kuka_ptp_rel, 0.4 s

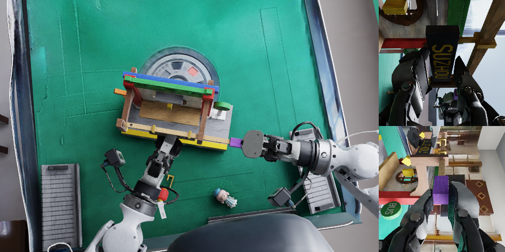R joints 86 28 -109 -116 -132 13 -40, 316 -99 260, 29 96 0, -2 0 100, 18. L joints 103 -58 -55 -119 -12 -11 11, 355 57 221, 85 -52 2, -1 3 100, 27. Camera 216 33 1147, 17 -2 -98, -13 -99 0

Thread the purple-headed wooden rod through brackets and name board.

R: PTP_REL {A1 1.30, A2 1.22, A3 -0.98, A4 -0.08, A5 -0.89, A6 -1.13, A7 0.43}
R: GRIP(0.0)
L: PTP_REL {A1 0.03, A2 -0.02, A3 -0.01, A4 0.03, A5 -0.04, A6 0.02, A7 0.08}
L: GRIP(0.0)
